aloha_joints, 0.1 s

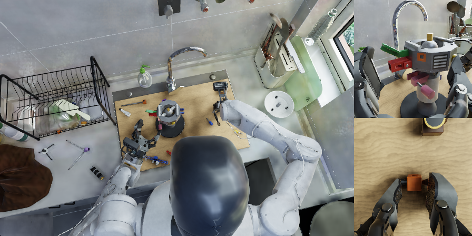R joints -10 -52 -3 -88 -1 44 40, 543 -160 29, 49 7 -87, 12 -99 0, 33. L joints 111 -53 -76 -118 67 0 34, 367 175 213, 83 -44 35, -47 -88 0, 88. Camera 50 48 1243, 32 1 -95, 1 -100 -1
[1.946, -0.921, -1.320, -2.066, 1.167, -0.002, 0.595, 0.73, -0.172, -0.902, -0.046, -1.530, -0.026, 0.769, 0.706, 0.27]

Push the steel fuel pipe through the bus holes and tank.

[1.946, -0.921, -1.320, -2.066, 1.167, -0.002, 0.595, 0.72, -0.161, -0.897, -0.045, -1.540, -0.026, 0.774, 0.719, 0.00]
